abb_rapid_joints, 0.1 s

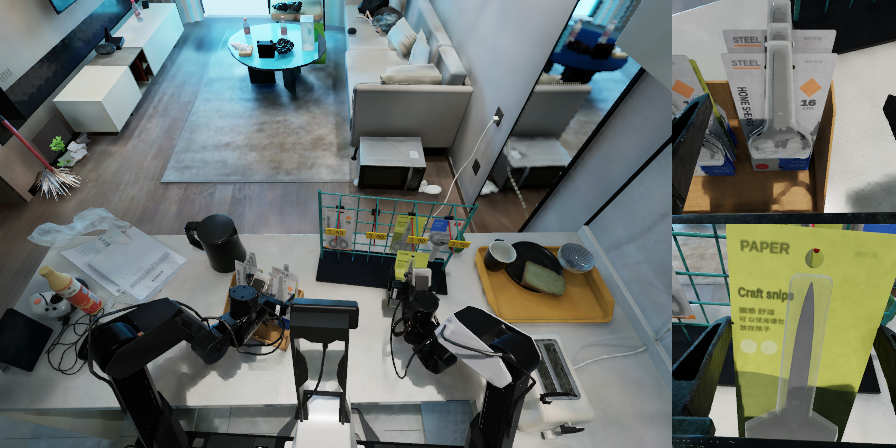R joints 33 100 -25 -82 -36 -3, 411 -201 283, 97 -5 -22, -5 -100 0, 82. L joints -35 93 -24 -55 19 1, 361 158 228, 82 -27 -50, -31 -95 0, 100. Camera -43 -19 1051, 62 2 -79, 6 -100 1
T_ROB_R: MoveAbsJ [33.1,100.5,-25.0,-82.4,-36.2,-2.8], vmax, fine, tool0;
T_ROB_R: g_MoveTo 82.4;
T_ROB_L: MoveAbsJ [-35.2,92.9,-23.6,-54.9,19.3,1.4], vmax, fine, tool0;
T_ROB_L: g_MoveTo 99.8;

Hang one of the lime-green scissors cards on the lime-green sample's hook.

T_ROB_R: MoveAbsJ [32.2,101.0,-26.1,-81.5,-35.2,-2.4], vmax, fine, tool0;
T_ROB_R: g_MoveTo 41.6;
T_ROB_L: MoveAbsJ [-33.5,93.6,-24.1,-55.3,17.7,1.9], vmax, fine, tool0;
T_ROB_L: g_MoveTo 101.0;
